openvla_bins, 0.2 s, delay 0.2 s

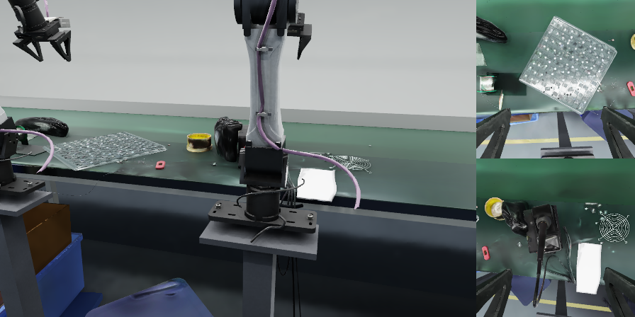R 102 -263 851, 2 68 73, 99 11 -13, 90. L -524 -288 972, 13 70 70, 97 7 -25, 90. Camera 337, 0 -95 -32

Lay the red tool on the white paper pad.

110 131 135 127 130 116 255 128 128 128 128 128 128 255
